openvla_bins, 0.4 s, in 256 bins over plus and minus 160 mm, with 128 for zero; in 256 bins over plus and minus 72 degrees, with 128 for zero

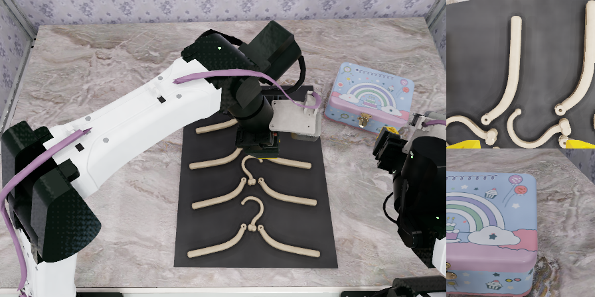R 361 -22 648, 35 -59 73, 93 31 -20, 53. L 91 -20 609, 42 37 83, -14 93 -34, 39. Camera 704, -2 -44 -90

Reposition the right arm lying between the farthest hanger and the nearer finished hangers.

128 128 128 128 128 128 147 97 117 83 129 123 122 125
